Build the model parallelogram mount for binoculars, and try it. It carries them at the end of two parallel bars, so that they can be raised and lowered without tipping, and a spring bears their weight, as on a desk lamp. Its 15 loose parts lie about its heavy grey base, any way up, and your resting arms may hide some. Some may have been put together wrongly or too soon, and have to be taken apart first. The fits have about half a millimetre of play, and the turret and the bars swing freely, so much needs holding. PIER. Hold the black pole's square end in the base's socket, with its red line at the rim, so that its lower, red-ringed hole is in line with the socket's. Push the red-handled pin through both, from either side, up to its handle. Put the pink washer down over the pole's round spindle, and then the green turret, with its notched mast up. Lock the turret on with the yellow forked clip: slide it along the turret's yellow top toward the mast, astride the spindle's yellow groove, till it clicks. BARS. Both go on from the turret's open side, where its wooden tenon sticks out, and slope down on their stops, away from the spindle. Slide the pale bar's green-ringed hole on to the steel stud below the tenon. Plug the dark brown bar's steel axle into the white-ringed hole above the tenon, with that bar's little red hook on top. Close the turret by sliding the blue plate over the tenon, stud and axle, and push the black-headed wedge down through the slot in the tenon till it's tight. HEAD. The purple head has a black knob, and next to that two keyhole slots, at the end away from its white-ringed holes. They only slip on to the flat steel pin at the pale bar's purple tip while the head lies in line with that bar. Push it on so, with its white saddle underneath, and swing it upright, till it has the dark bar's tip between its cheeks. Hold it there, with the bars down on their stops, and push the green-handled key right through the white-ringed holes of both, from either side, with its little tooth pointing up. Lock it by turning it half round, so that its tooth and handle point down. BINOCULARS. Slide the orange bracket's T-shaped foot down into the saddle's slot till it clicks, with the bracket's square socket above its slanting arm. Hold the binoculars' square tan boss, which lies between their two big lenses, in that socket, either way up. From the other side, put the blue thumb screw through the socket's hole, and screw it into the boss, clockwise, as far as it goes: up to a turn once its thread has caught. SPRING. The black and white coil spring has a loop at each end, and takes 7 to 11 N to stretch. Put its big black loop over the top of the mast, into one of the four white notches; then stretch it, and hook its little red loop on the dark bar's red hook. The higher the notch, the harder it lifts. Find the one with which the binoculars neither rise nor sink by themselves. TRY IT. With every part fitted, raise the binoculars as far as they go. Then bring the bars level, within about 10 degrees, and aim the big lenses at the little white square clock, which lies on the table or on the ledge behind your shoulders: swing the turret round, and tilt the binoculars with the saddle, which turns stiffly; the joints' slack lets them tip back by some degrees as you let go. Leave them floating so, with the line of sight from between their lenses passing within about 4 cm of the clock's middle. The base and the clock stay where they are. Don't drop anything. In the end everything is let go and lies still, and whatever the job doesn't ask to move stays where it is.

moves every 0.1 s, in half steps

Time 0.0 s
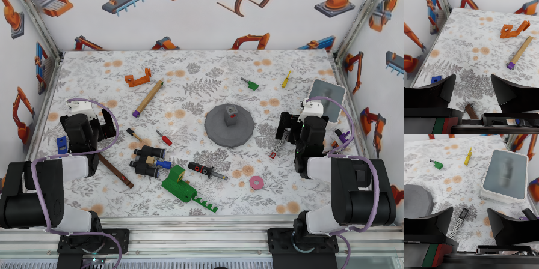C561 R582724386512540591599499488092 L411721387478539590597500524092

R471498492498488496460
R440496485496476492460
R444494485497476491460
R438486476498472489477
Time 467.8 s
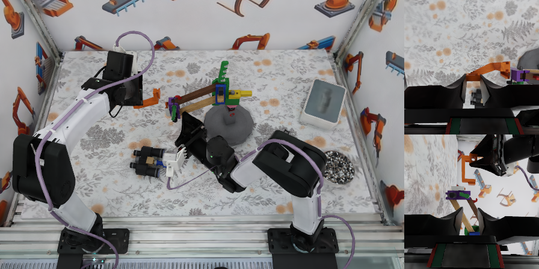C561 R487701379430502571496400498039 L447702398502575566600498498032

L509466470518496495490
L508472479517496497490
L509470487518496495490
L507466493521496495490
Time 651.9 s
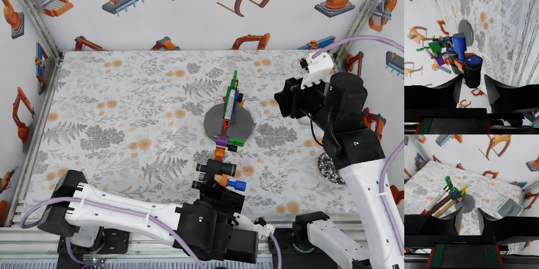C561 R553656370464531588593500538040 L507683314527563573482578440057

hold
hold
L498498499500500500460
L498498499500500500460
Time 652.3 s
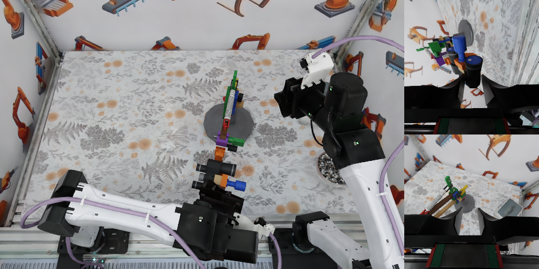C561 R553656370464530588593500538040 L507683314527563573482578440042

L498498499500500500460
L499498502500500500463
L499498502500500500463
L499498502500500500463
L494486505
L490474510500502500490
L486460517500504500490
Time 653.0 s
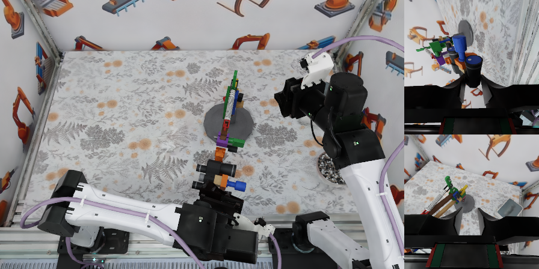C561 R553656370464530588593500538040 L507683314527563572481577439038

L481444523500508500490
L479432530501508498490
L480426535502508497490
L483428539502506497490
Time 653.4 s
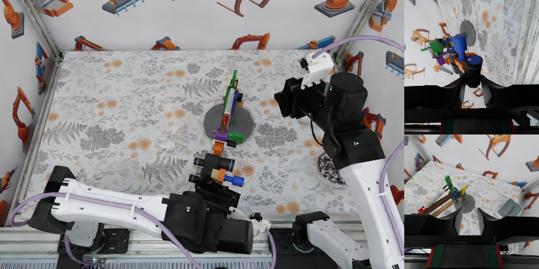C561 R553656370464530588593500538040 L505677316530564570479577439038

L484436537503506500490
L488454531
L491470520
L492482514
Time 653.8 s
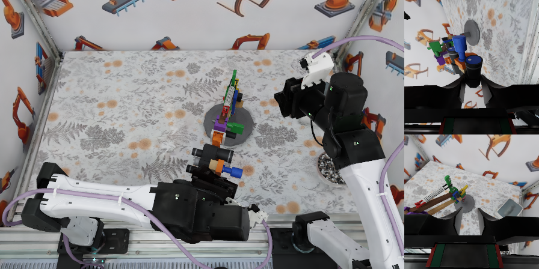C561 R553656370464530588593500538040 L504672319532563570478577440038

L495486511
L495486511
L495486511
L495486511
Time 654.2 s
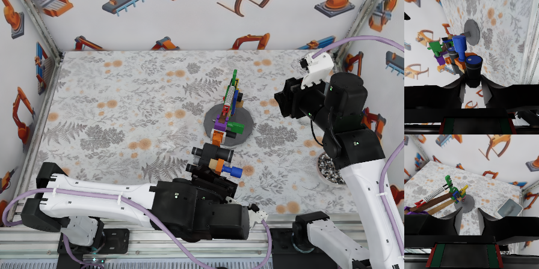C561 R554656370464530588593500538040 L504671320532564570477577440038

L496488509
L497492508
L498494506
L499496504
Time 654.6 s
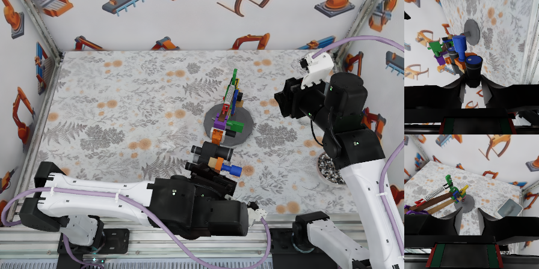C561 R554656370464530588593500538040 L503671320532564570477576440038

L499496504
L500496503
L500496503
L500496503
L500496503
L499496502
L499496502
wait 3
L499494504
L498490506502500501490
L501486508
L503486509501500498490
L504492505
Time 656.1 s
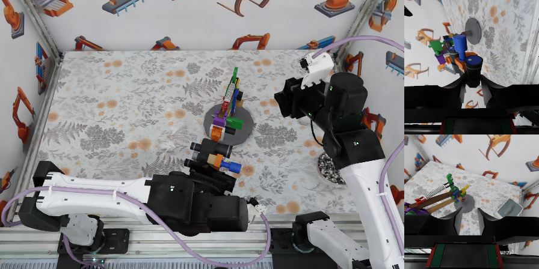C561 R554656370464530588593500538040 L503669321531564570477577440037

L506496502
L506496502
L507496500
L507496500
L507496500
L507498500
L507498500
L507498500
L507498500
L507498500
L507498500
L506500499
L497508498503502500490
L486516495507504500490
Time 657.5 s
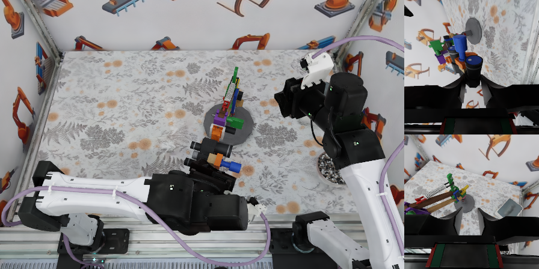C561 R554656370464531588593500538040 L503668322531564570477577440037

L472530495510508502490
L459540496514510505490
L453544497511512508490
L451548497509512511490
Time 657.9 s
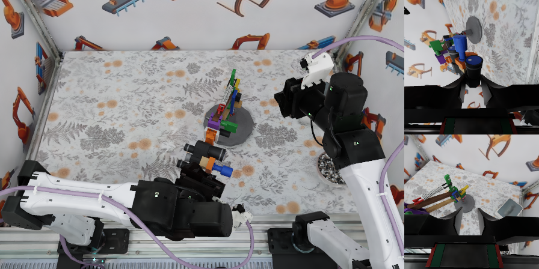C561 R554656370464531588593500538040 L498672321535561571474579445037

L451554500507514515490
L450560499506514516490
L447568499505516521490
L447574502504518525490
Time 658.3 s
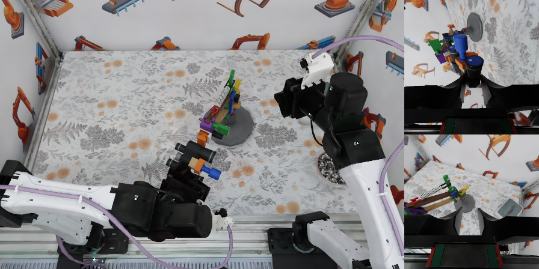C561 R554656370464531588593500538040 L490676323539557573470582452037

L448578505503518527490
L448580508504518529490
L449582511503518531490
L454580514502518528490
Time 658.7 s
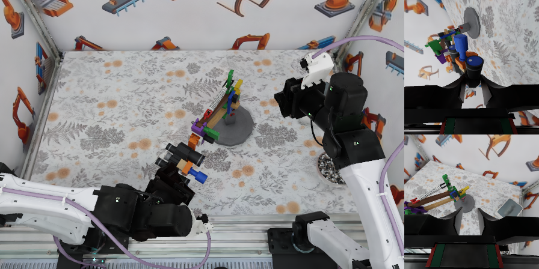C561 R554656370464531588593500538040 L482681325540556573459582460037

L469570510498514523490
L477566508498514520490
L487560505496512517490
L489558505495514514490
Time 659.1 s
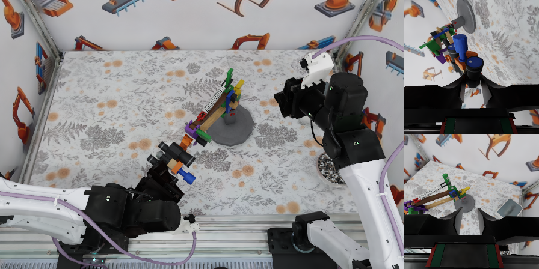C561 R554656370464531588593500538040 L475686329537556574449579466037

L496552502493514510490
L501548498492514504490
L506544495492512501490
L509542494490512500490
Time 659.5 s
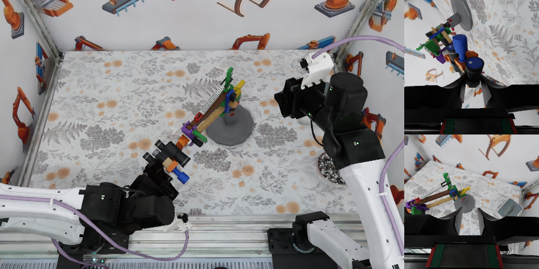C561 R554656370464531588593500538040 L472688331535556575443576469037

L509542494490514500490
L510540492490514498490
L515538489488512496490
L520534485487510494490
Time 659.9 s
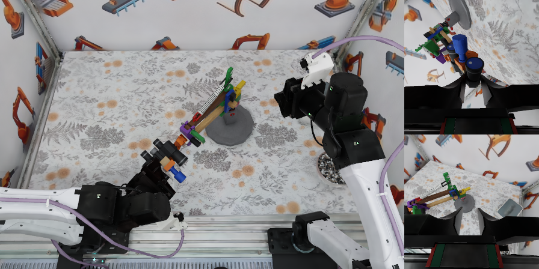C561 R554656370464531588593500538040 L470689333535556575441575471037

L523534482487510494490
L523534482486510492490
L523534482486510492490
L523534482486510492490
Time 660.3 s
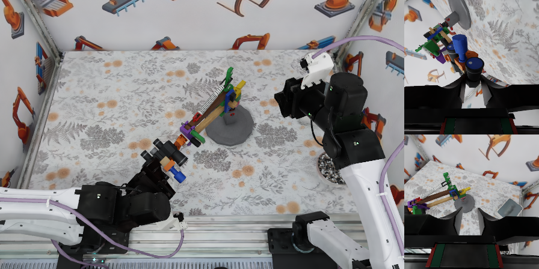C561 R554656370464531588593500538040 L470689333535556575440575472037

L523534482486510492490
L523534482486508492490
L523534482486508492490
L523534482486508492490
L523534482486508492490
L523534482486508492490
L523534482486508492490
L500500500500500500490
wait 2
L505502496
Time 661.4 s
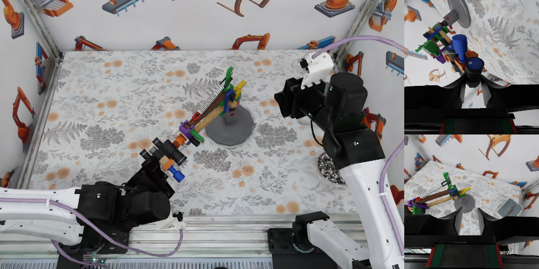C561 R554656370464531588593500538040 L470689334533556576438574473037

L506504495496500495490
L506504495495500494490
L506504495495500494490
L510508490494496491490
L512510486492492487490
L514512483491492484490
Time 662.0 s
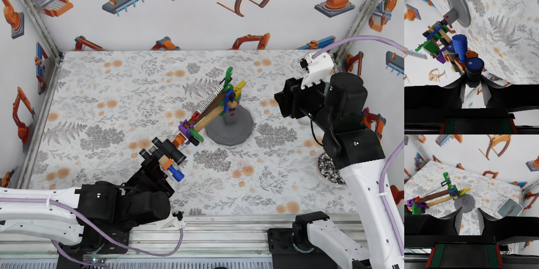C561 R554656370464531588593500538040 L469689334533556577439574472037

L519514479490490483490
L520516478490492483490
L522516476489492485490
L523516477489494485490
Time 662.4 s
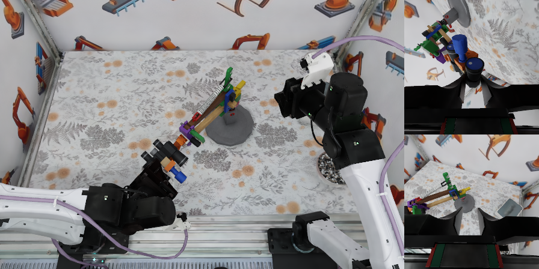C561 R554656370464531588593500538040 L471689332531555577441575470037

L526516477489496488490
L524516480489498488490
L521514480489500488490
L519512484489500488490
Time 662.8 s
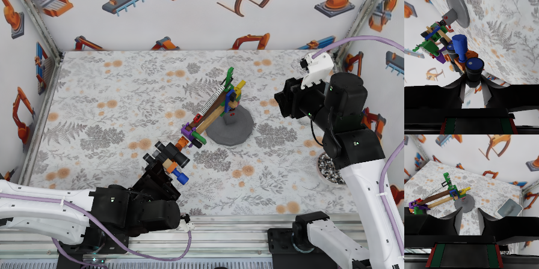C561 R554656370464531588593500538040 L472690332529556577440574469037

L519510484490500486490
L519510484490500486490
L519510484491500489490
L519510484491500489490
L519510484491500489490
